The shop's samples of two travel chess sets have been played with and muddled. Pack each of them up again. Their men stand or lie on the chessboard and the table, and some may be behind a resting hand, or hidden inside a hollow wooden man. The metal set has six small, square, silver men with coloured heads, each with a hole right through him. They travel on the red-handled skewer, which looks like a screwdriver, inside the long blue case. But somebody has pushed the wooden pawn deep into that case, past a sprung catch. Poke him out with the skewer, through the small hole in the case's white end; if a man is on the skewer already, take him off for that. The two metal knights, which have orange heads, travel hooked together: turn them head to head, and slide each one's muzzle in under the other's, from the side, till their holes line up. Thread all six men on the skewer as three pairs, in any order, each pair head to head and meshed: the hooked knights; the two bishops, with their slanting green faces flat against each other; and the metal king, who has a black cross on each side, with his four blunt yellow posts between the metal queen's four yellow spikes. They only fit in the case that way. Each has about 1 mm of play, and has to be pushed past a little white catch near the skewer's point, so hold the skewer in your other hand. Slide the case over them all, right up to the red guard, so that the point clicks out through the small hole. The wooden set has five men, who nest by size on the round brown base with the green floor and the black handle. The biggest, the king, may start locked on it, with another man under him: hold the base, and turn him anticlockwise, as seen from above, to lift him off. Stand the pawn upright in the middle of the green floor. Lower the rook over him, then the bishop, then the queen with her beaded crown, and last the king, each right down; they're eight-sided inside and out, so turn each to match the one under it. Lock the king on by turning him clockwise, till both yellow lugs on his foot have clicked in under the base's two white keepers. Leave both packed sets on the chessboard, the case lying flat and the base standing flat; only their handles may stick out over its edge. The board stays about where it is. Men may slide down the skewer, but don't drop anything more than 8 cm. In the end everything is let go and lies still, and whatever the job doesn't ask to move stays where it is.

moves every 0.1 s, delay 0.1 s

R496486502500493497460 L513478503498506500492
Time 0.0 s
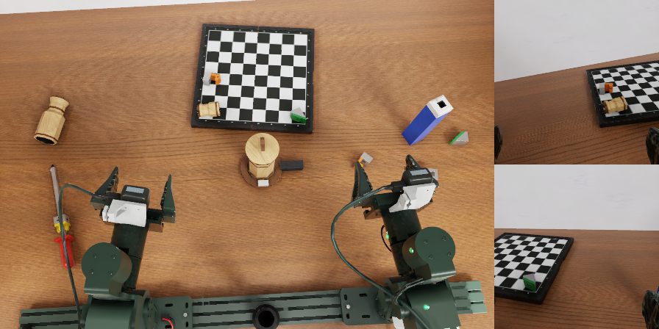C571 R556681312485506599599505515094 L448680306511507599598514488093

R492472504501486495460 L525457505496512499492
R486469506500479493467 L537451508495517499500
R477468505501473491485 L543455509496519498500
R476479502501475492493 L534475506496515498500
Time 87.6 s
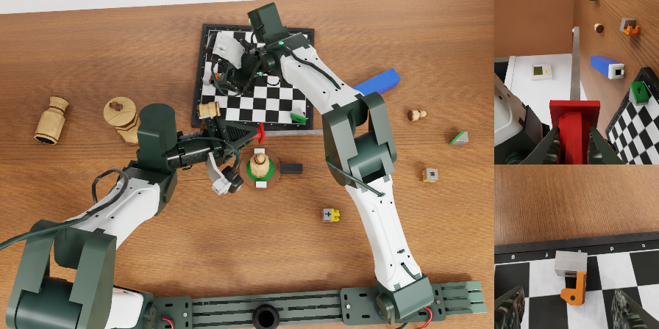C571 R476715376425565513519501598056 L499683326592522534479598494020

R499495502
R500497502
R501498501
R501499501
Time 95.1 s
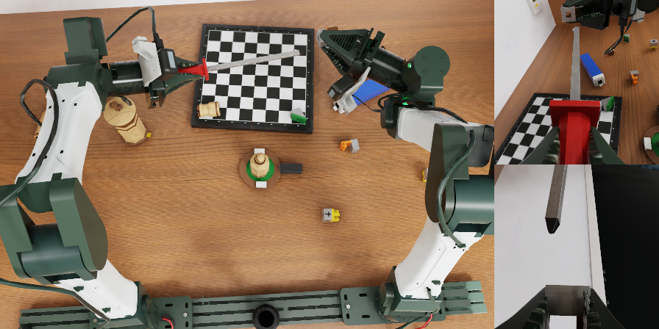C571 R528663366411489544504401483024 L474665350593526527521524405020

R500496499 L511491508497503495490
R500496499 L511491508497503495490
R500497499 L512491508497504496490
R500497499 L511492506498504496490
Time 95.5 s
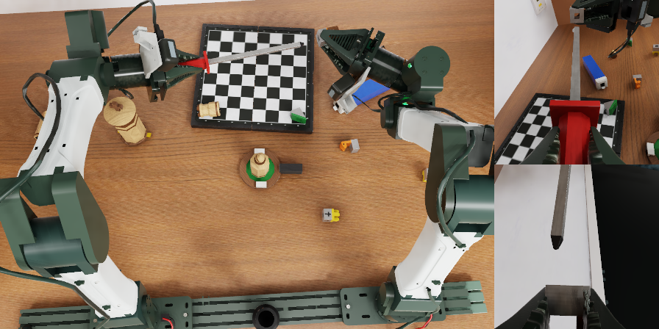C571 R528663366411489544504402483024 L474664353593526527522521405020

R500497499 L511492503499504496490
L510493501499504496490
L510493500500504497490
L510493500500504497490
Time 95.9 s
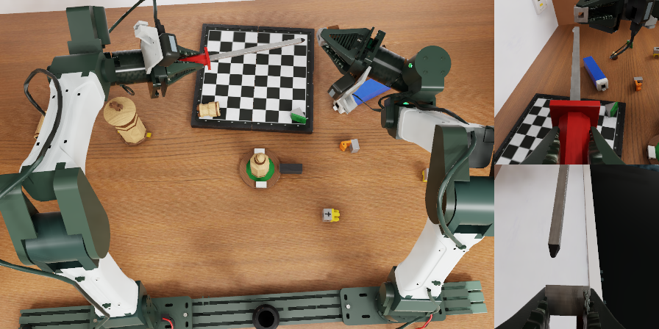C571 R528662365411488544504402482024 L474664354593526527522520405020

L510493500500504497490
L508495499500504497490
L504497499500502498490
L501498499
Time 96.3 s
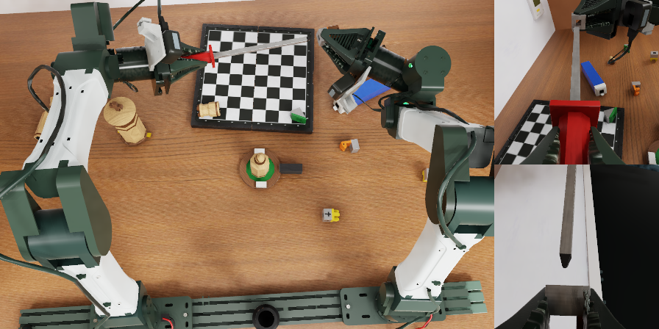C571 R528662365411488544504402482024 L477662354594523524520520404020

hold
hold
hold
hold
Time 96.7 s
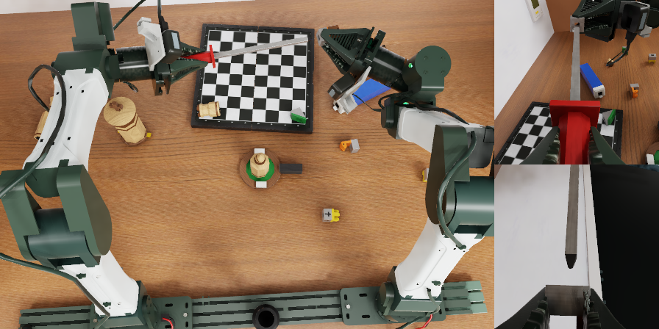C571 R527662365411488544504402482024 L477662354594523524520519404020

R496500500
R492500499
R491500499
R488499499
R491500499
R495501500
R498502501
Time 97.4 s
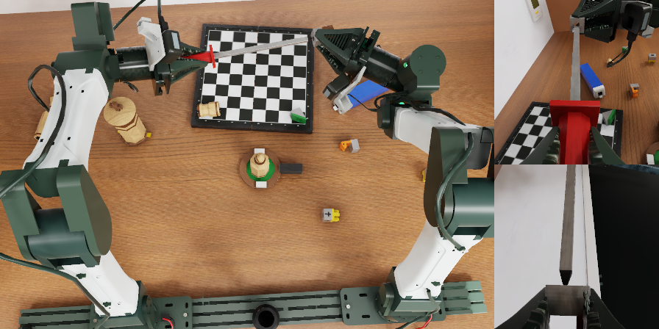C571 R525661365410488543504402482024 L477662354594523524520519404020

R499503501
R498503501
R498503501
R495502500
